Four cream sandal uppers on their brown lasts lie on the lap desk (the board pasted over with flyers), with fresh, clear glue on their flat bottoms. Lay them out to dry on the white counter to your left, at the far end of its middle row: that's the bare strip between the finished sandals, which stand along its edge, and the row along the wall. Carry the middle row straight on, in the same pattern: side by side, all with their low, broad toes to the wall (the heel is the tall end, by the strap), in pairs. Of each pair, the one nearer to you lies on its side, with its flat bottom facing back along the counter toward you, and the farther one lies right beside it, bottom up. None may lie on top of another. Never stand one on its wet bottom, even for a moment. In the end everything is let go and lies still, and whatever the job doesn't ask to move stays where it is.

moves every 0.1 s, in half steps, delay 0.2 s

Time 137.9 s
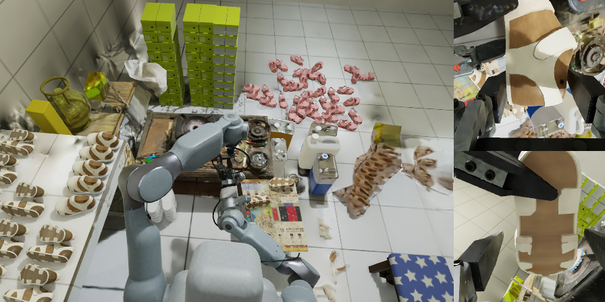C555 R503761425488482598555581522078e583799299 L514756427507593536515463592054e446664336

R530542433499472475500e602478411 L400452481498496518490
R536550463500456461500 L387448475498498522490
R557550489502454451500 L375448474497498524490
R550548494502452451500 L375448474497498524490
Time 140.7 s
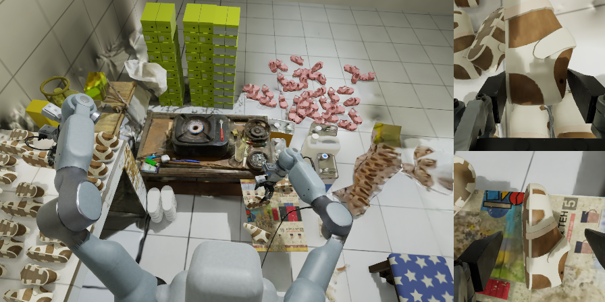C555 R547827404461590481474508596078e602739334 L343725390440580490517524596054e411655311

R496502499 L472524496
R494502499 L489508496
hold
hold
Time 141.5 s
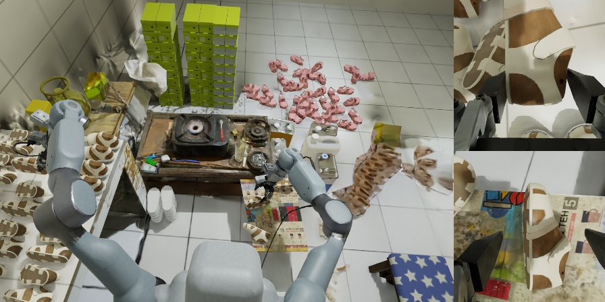C555 R547827404462590481474509596078e602737335 L333731388440579488516526595054e406660314

R492522498500502500500 L497528493
R484542497500504500500 L493558484
R482550488 L496572479
R486544489 L497564483
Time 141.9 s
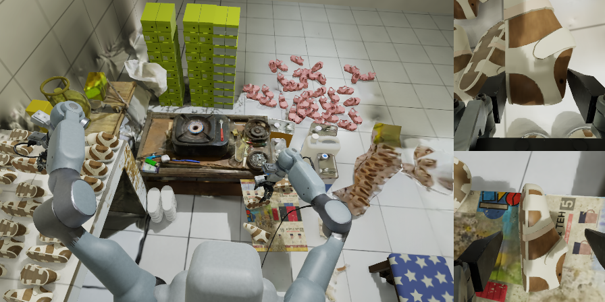C555 R546829405461591482475508596078e601737335 L332734388440579489516525595054e406660313

R489534492498502500500e491500504 L500548492
R491530492e493496507 L500540492
R499522494500500498488 L501532494
R496516497500500500488 L501526496
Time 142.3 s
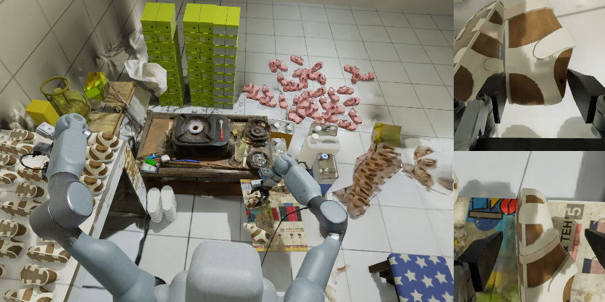C555 R543837403461590482476509597078e600740336 L331745386440579489516526595054e404661313

R497510495498500500460 L501516496498500500517
R499508496498500500460 L501510496498500500517
R499504496500500500460 L500506498500500500515e489504494
R500504498500500500460e500490502 L500506498500500500506e489504494
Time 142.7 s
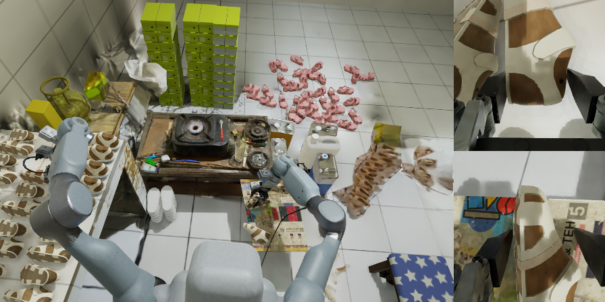C555 R542839403461590482476509597052e599740336 L331748386440579488516526595059e403662313

R500474498500502500460e508474500 L519478506
R498444498500502500460 L534444515
R485404505502508509490 L550410533505502497500
R476386509503512515490 L560400537507502495500
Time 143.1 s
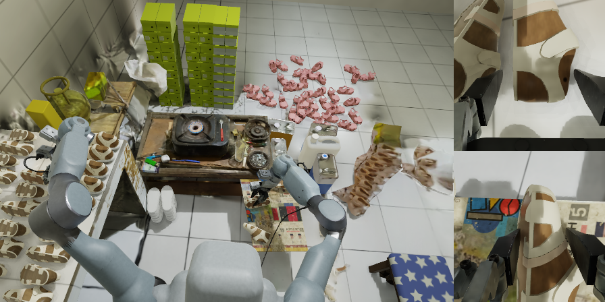C555 R542835402461590482477509597045e601736336 L334744386440579487516527595070e404661313

R458384514505520526490 L578424559520510490500
R445388517507526534490 L592454578532518484500
R435400519510534543490 L605476575533528478500
R422406521511538547490 L615482568531538476500
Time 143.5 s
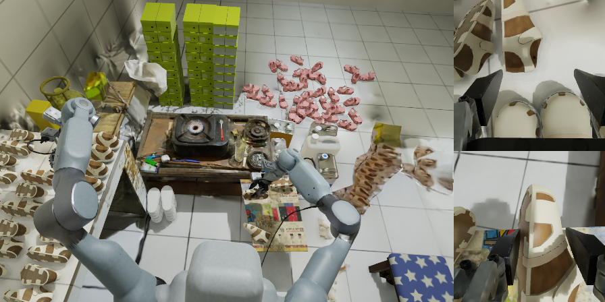C555 R536816405448585490488505599045e608731331 L347730395444583498521517596070e408657310

R415416515504540548490 L618486561528546475500
R409416514502540549490 L619488557527548479500
R411418516497540544490 L616490563526542481500
R414420513492538541490 L615492568526538483500
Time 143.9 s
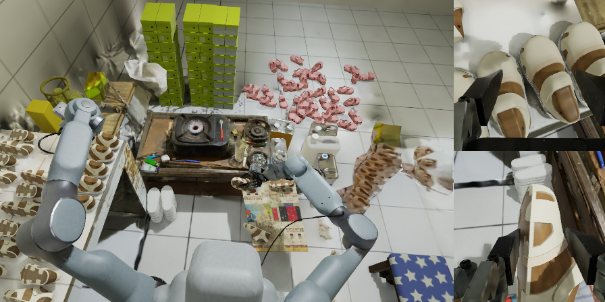C555 R521797411423563514517499599045e617736321 L369725410462587530548491587070e404654299

R409416514486536538490e497554485 L613496566529532490500
R413418515482536537490e489554496 L617498559530530492500
R407414516477530534490 L629506520531528498500
R407416514472526527490 L631510488534526505500e520472433
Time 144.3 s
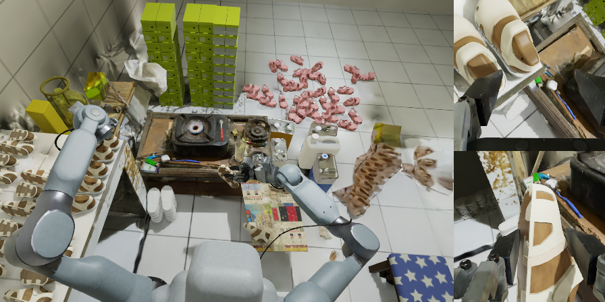C555 R504781416416541535544515588045e619745317 L391723425481581555566469568070e400655293

R409414518469522522490 L638516455533528509500e548456416
R411414516467518520490 L620524435530524514500
R412414521466514516490e442468564 L614530421529522516500
R416410524465512513490e437446569 L613532417529520516500e593456433
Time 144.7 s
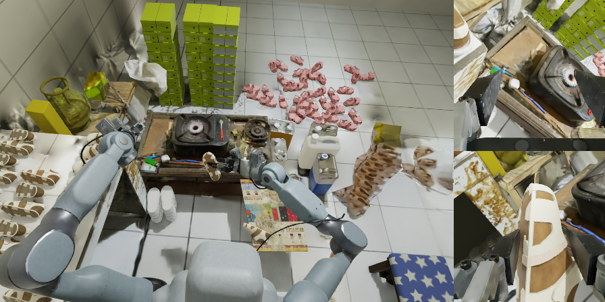C555 R486765420417535543555542572045e611750324 L416723424490563577578457545070e405650281

R419414528463510509490 L609534414529520516500
R417418528462506508490 L611536417529520518500
R427422528466506507490 L608534432525518515500e576478499
R441430529470506506490e434416544 L599534445522516513500e583478523
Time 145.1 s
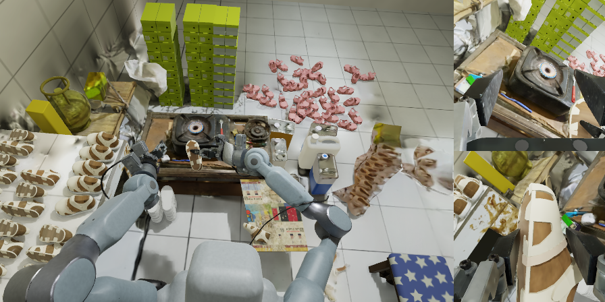C555 R468749424417539539555565552045e598742336 L438725410495541591588458524070e421642271

R454446523475504503490e451418531 L571534474514512511500
R467458524482504500490 L554536497509510508500
R485480513490502500490 L529518506505506503500e536496542
R498494508 L515514499e528496512
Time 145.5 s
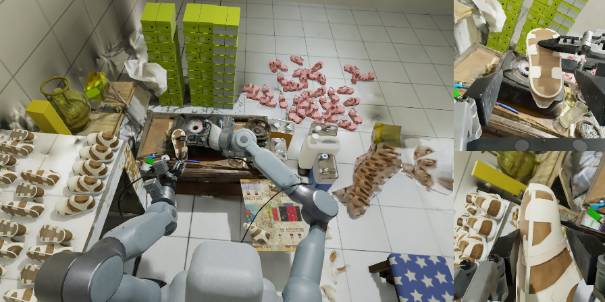C555 R456737428416543533553577536045e585730345 L454730403501526597592463509070e433639275

R504498503 L503504496
L501504496
hold
hold
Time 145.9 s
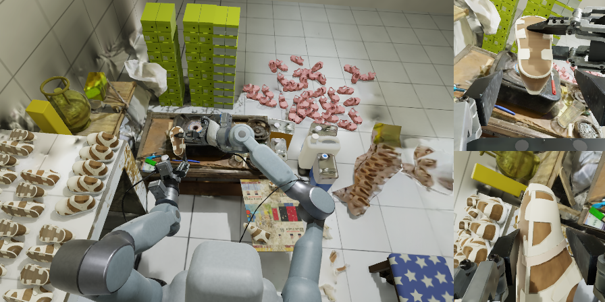C555 R455736429416544532554577533045e582728346 L456731404502525597593464507070e437639279

hold
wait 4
L501508537493504503500
L500518571489506506500
L491512582493502507500e539504561
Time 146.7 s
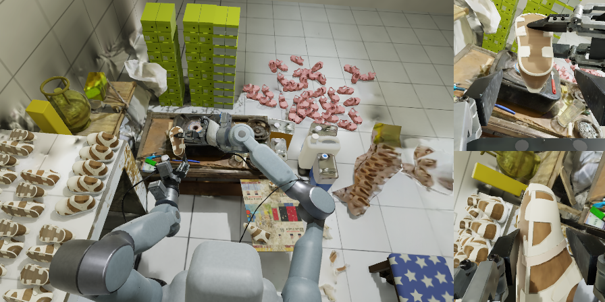C555 R454735429416544532554578533045e582727346 L457733404503526597593464507070e437639281

Re504482499 L494512568e537506559
Re507478497 L498510551500502502489
L499510536500502500489
L498506520500500500460
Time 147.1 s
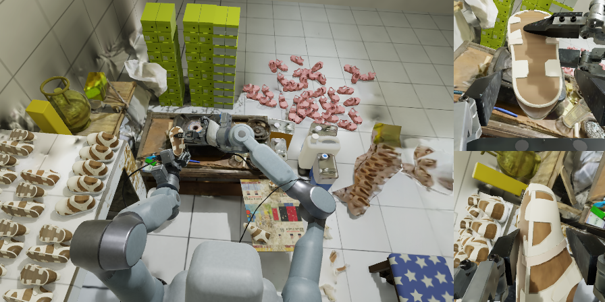C555 R454735429416544532553578533045e582726346 L457736417505530595594467506068e442639290

L498502510500498500460
L497500504500498500460
L499498504500500500460
R500500500500500500526 L501496504500500500460
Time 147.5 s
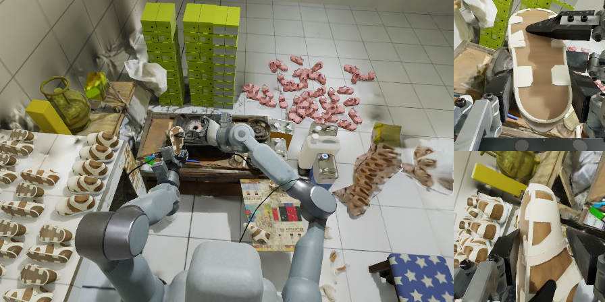C555 R455735429416544532554577533045e582725346 L457737420505531595594467506047e442640294

R500500500500500500526 L499496504500500500460
R529484488500500500523e529482488 L471486502496490497490
R562472478500500500509e556482477 L443478499491480492490
R597480477505500495500 L414460499488472487490
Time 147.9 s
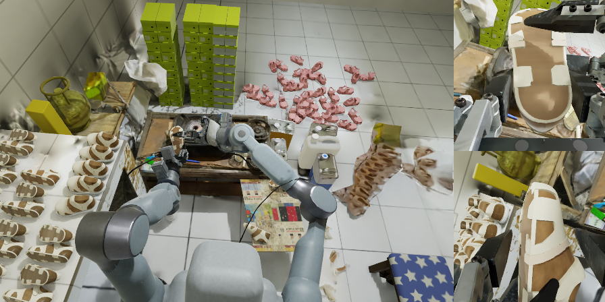C555 R455734428416544532553578533064e584724345 L456737420504532595594467507047e442640293

R608500471510496490500 L398454498485466485490
R606544479518496481500 L390446500485464485490e446500446
R600580490523496476500 L392446500487466485490e435506458
R592606490522492472521e563462450 L392448498487466485490
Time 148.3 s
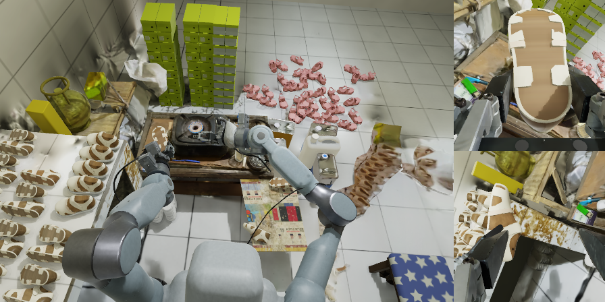C555 R474732424418546534556573538068e598721338 L438733419488544589587462531047e439639284

R593606493522492470521e552470454 L390452498484466487490
R596602499519490467516 L388452498484466489490e448512493
R595602497515486468505 L386454497484466489490e436516503
R599600504514484464500 L393460496482470488490
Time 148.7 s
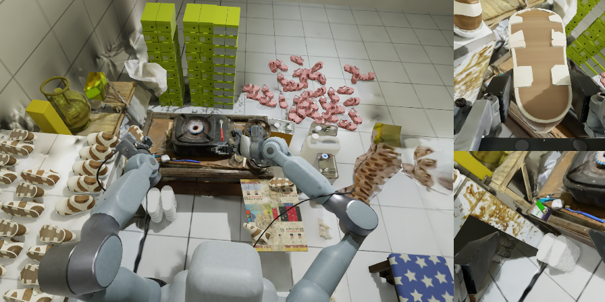C555 R494751424425555538566554552086e610715329 L416726417471557577572460556047e431640279

R607600508510484461500 L391462496482472490490
R606594510506482458500e489444496 L383472492481472492490e451520531
R608592512507480456500 L382478490481474494490e441526537
R607590514505476456500 L386486489481476494490
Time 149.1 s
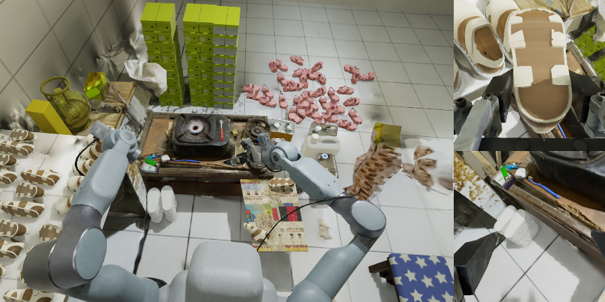C555 R513770423436569535569531566088e613708325 L394720414461570560555466576047e422642283

R610590512503476458500 L386488489480476498490
R611586515501474457500e456466524 L382498486480476500490e458532557
R612584513499472457500e449466530 L382502486480476500490e447540559
R617582516499470457500 L387510485480478500490
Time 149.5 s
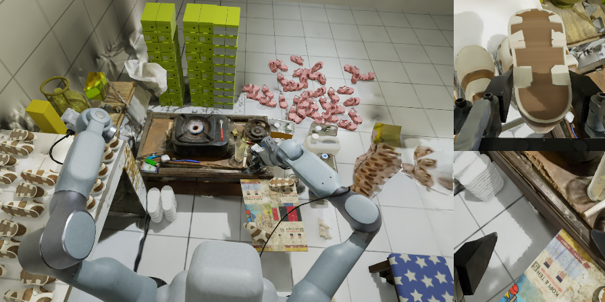C555 R534789425454585527561508579088e608702327 L371718411454579540540478589047e414647292

R620580514496468458500 L386510487481478504490
R618584514494466458500 L385520483481478504490
R614586513494466458500 L385526483481480504490e469554571
R602588513495472464500 L399532485483482503490e467556563
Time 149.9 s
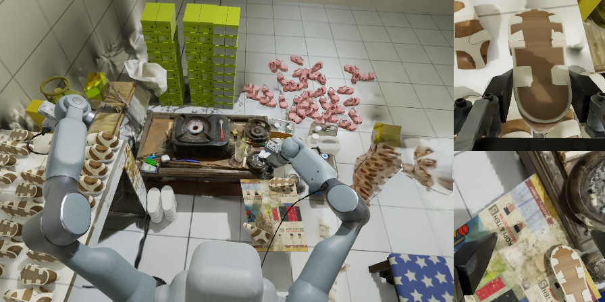C555 R556805427476596516540494591088e598700334 L349721407448583520526492596047e407654304

R588588510496476471500 L418538491487486502490
R558578508498484479500 L445538497493492503490
R533568507498492487500 L462540498496496501490
R513538505499496494500 L480524498
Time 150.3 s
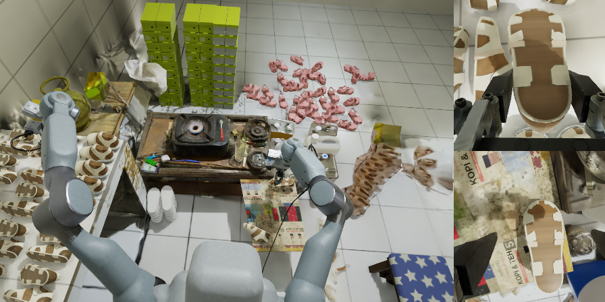C555 R575823429498599510518490598088e589707341 L330729404445583505514504599047e402664316

R508514502e504520503 L490508498
R503500505e507510497 L496498499
L498498500
R502504498
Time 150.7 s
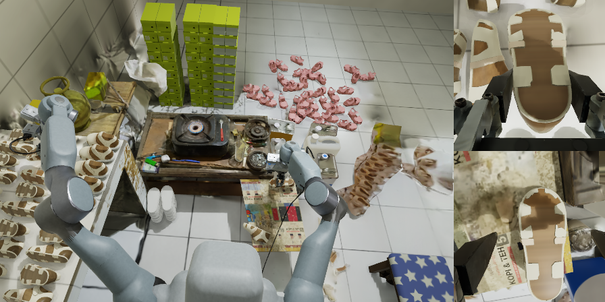C555 R576828430500599510515490598088e588711343 L327733404445583503513505599047e401666318

R502502498
R502502500
hold
hold
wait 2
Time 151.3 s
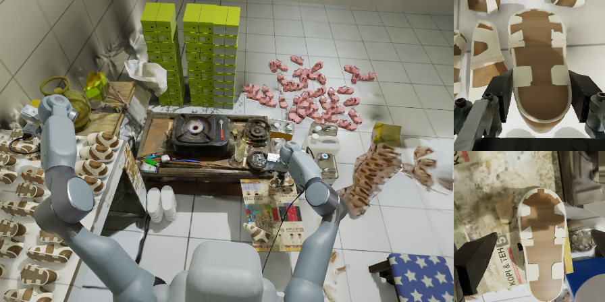C555 R577828430500599510516490598088e588713343 L327732404445583503514505599047e401666318

R500528502 L500522498
R501556506 L503546495502504500490
R497562504 L506554491
R497548505 L506546491
R498530508502500502485 L502532498
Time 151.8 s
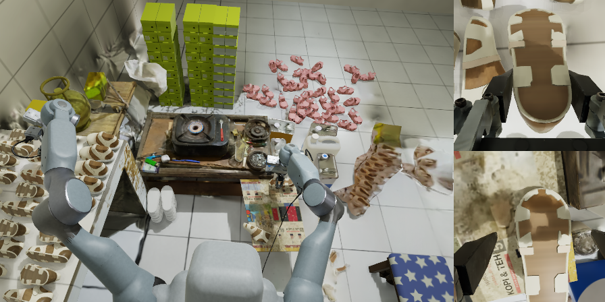C555 R577835430500600510516490598088e587717344 L327737404444583505515504599047e400666317

R499524506500500502485e500532502 L500526498
R497514505500500500460 L500518498500500500517
R495506503500502500460 L502510498500500500517
R500500502502500500460 L502504498500500500515
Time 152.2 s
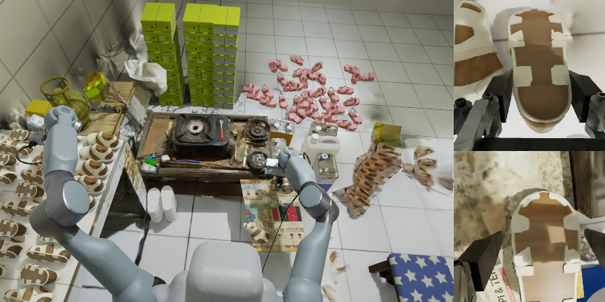C555 R577841431500600510516490598073e586723345 L327743403445583505515504599047e399666316

R498498502502500500460 L502504498500500500506
R496464501502498500460 L515470495
R491430502502496500460 L528436492
R483390505511492498490 L555406499503498496500
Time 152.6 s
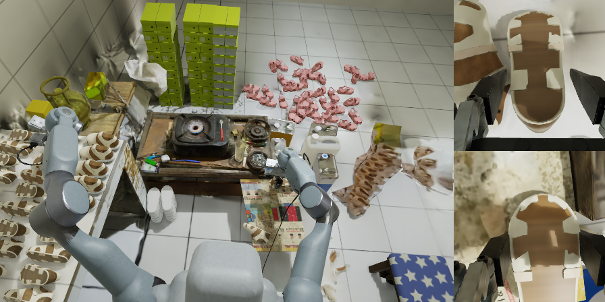C555 R576841431500600510516490598056e587722344 L328743402444583505515504599062e400666316

R469376502517488495490 L576400505505496495500
R442376494524478495490e553406452 L603418513510494490500
R425384489530472494490e554420446 L624444513513492484500
R401396484538466494490 L634466511514492480523
